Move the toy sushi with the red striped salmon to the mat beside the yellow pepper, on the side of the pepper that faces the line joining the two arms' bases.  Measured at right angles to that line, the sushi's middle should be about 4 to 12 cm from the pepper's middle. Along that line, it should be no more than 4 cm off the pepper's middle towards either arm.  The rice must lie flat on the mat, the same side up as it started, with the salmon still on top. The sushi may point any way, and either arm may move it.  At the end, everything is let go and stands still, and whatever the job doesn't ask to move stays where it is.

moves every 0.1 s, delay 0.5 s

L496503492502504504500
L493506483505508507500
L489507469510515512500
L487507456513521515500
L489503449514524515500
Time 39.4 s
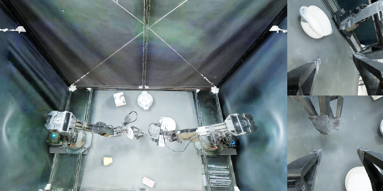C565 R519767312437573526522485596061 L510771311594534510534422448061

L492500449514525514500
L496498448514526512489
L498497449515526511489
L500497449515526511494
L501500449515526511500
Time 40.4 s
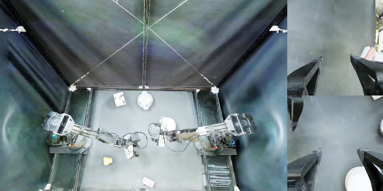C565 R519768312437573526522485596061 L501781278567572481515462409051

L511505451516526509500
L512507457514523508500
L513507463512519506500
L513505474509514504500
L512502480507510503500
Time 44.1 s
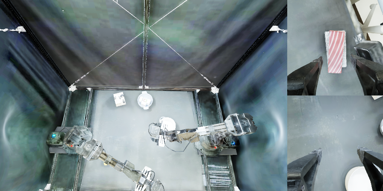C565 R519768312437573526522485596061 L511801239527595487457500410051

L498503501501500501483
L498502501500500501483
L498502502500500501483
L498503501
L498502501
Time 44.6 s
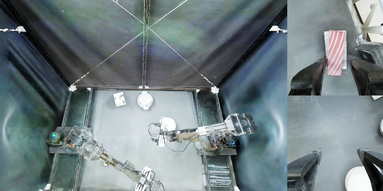C565 R519768312437573526522485596061 L512803239527596487457500410036

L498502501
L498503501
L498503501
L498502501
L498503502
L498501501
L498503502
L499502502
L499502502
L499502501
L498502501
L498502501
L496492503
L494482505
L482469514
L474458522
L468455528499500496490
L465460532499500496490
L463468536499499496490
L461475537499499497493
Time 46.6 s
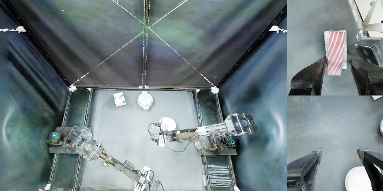C565 R519768312437573526522485596061 L507802241523597489457499410036

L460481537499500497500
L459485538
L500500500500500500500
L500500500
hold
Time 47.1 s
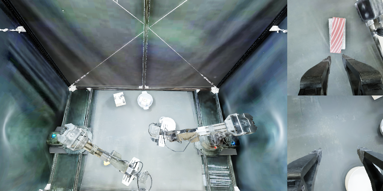C565 R519768312437573526522485596061 L488789254524597489457500410019

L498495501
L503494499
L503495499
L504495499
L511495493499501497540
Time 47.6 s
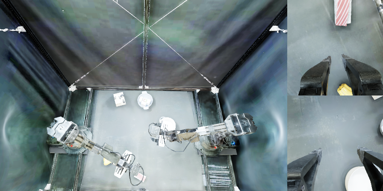C565 R519768312437573526522485596061 L480788262522597489457500410019

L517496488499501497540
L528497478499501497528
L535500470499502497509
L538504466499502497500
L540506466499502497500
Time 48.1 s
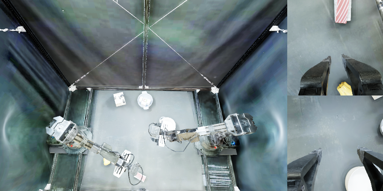C565 R519768312437573526522485596061 L480788262523597489457500410032

L533508472499502497500
L526507478499502497500
L516504486
L510499492
L506497495
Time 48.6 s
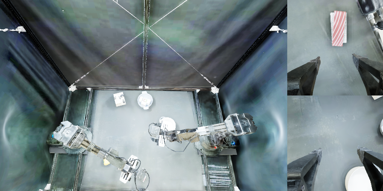C565 R519768312437573526522485596061 L493789251525596487455500411060

L506495494
L505496495
L505496495
L504497496
L502499497
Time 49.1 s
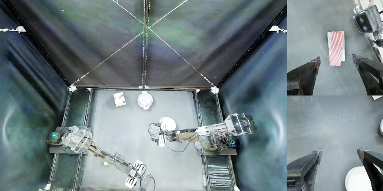C565 R519768312437573526522485596061 L498792247526596487454500411060

L500500498
hold
hold
hold
hold
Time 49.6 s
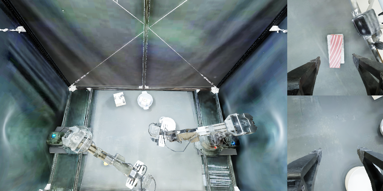C565 R519768312437573526522485596061 L500791246527595486454500411060

L502509500
L503519499
L503526498
L503528500
L501523501500500501496
L498520502
L497514503500499501493
L496511505501499502494
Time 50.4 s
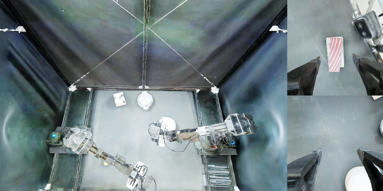C565 R519768312437573526522485596061 L501796245528595486453501412060

L496508504
L496506504
L496504504
L496504505
L496504505
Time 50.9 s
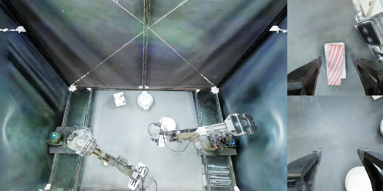C565 R519768312437573526522485596061 L503801244529594485453500412052

L496504504
L498502503
L499501502
hold
hold
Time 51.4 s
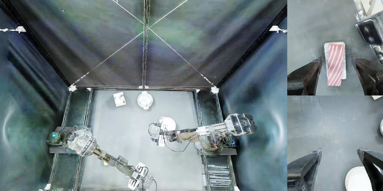C565 R519768312437573526522485596061 L502803244528595486453500412052

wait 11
L499501501
L499503502
L500503501500500499467
L501501500500500499467
L501500501500500500480
L501500500500501500483
L501500501500500500483
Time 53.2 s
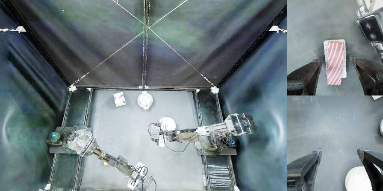C565 R519768312437573526522485596061 L501804245527595486453500411052

L501500501500500500483
hold
hold
hold
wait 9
L498491502
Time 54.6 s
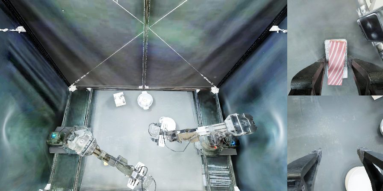C565 R519768312437573526522485596061 L501804245527595486453500412036

L496481504
L484470514
L474461519
L463466526
L458473529
L456481532
L455486532
L454491533
L453495533
